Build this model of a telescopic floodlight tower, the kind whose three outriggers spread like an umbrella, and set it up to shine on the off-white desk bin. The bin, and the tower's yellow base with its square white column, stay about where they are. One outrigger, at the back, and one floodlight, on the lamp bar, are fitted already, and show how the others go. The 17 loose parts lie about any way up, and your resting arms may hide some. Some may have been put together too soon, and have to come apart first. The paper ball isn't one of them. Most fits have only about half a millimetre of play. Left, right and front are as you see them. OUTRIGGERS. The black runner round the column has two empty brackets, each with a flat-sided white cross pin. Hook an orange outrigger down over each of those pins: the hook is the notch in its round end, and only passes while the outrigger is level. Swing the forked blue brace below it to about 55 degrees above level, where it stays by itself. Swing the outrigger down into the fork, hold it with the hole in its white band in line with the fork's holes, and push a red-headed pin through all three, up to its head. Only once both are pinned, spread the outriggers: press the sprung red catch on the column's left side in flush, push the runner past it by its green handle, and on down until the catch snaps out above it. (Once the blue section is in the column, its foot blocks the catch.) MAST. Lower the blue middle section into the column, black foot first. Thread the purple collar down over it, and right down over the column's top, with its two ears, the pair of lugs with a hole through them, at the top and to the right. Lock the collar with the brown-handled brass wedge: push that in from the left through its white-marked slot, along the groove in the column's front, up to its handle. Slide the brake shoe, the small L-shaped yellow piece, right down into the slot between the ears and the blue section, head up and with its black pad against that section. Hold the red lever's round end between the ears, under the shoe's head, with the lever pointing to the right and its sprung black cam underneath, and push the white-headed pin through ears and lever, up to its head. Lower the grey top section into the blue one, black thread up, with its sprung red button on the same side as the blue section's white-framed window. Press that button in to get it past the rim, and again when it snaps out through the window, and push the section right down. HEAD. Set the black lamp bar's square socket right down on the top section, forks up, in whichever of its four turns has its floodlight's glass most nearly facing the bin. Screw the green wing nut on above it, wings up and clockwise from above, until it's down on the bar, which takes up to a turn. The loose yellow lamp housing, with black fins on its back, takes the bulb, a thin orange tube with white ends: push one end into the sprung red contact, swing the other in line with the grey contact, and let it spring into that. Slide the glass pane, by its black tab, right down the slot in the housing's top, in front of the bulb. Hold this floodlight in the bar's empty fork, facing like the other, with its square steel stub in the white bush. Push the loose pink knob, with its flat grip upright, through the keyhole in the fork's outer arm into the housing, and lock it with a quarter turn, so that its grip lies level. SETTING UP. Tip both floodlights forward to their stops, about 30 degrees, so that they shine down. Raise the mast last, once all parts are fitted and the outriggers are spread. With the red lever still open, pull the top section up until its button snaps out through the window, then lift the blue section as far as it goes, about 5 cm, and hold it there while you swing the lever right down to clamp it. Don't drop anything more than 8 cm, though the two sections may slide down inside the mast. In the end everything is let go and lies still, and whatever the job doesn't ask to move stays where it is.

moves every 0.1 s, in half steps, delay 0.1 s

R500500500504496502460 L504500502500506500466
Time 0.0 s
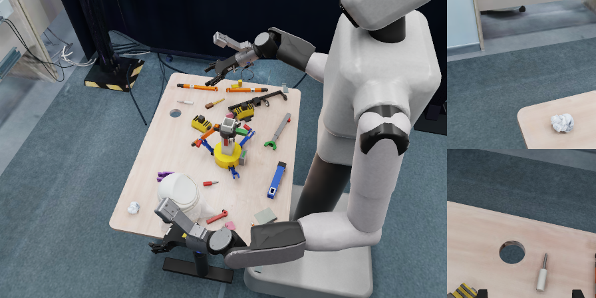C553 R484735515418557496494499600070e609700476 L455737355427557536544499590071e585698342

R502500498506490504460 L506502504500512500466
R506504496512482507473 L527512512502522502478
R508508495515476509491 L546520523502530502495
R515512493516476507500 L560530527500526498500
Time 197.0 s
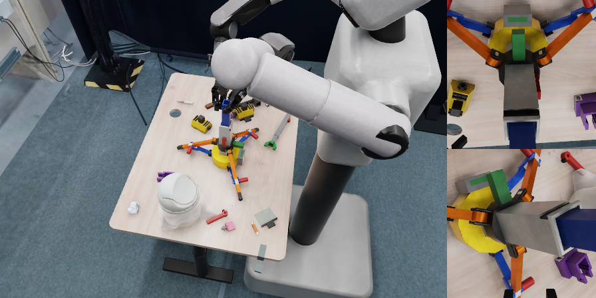C553 R498728465492580440452445432026e566634530 L504709449452587512476500403026e511605378

L500512502
L500514502
L500514500
L500514500e492520497
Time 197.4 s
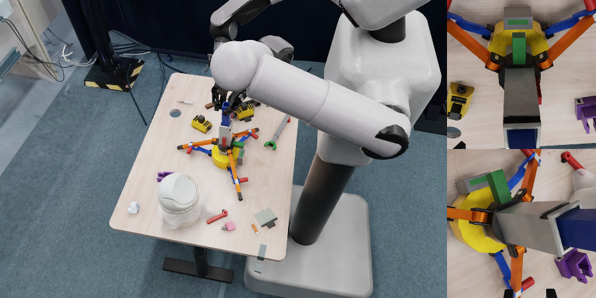C553 R498728465492580440452445432026e566634530 L503711449452587512477500403026e511607378

L500514502e492522497
L500512500
L500510500
L500510500
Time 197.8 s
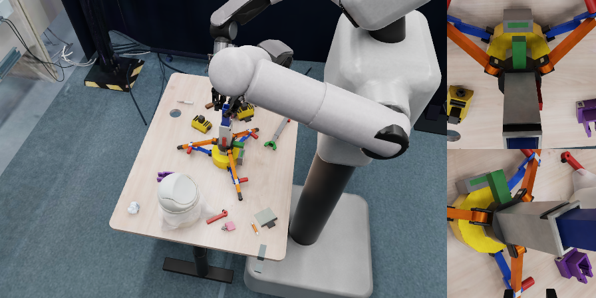C553 R498728465492580440452444432026e566634530 L503714449452587512477500403026e510610378

L500510502
L500508502
L500500500
hold
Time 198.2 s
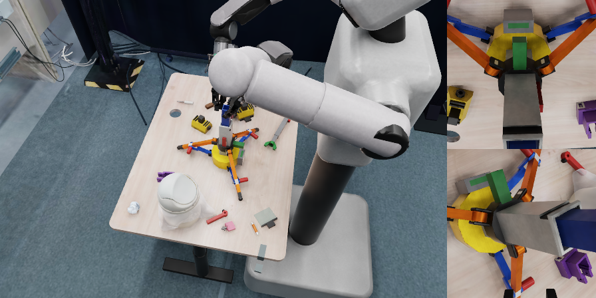C553 R498728465492580440452444432026e566634530 L503714449451587512477500403026e510611379

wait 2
L500500500500500500514
L500500500500500500509
L500500500500500500506
hold
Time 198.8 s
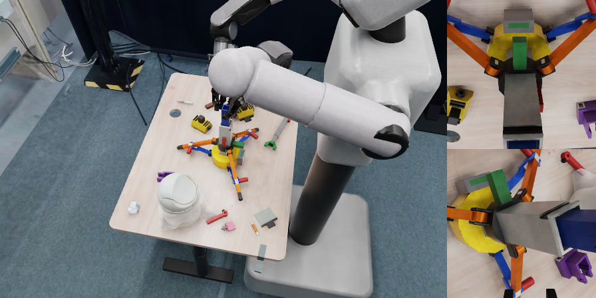C553 R498728465492580440452444432026e566634530 L503714449451587512477500403035e510610378

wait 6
L510482497
L521464493
L517442487500496496500
L509428481499494492500
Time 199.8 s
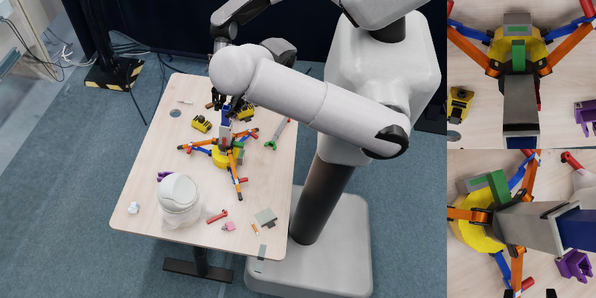C553 R498728465492580440452444432026e566634530 L507709447453588511478500402035e510607376

L472450478498494494484
L441476478500494494484
L428492471501492492490
L451496480500494496500e504482478
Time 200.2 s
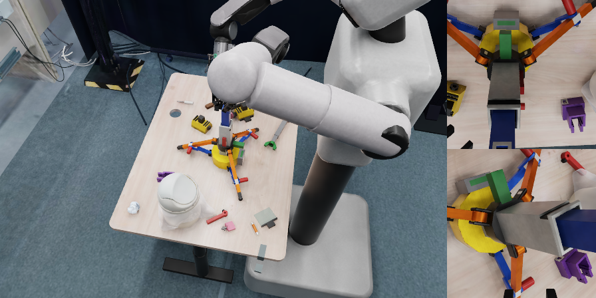C553 R498728465492580440452444432026e566634530 L501702443458590509480500402020e510604369

L453504483500496498500e505484488
L439510481498498498500
L424514474498494496500
L451510482500494498500
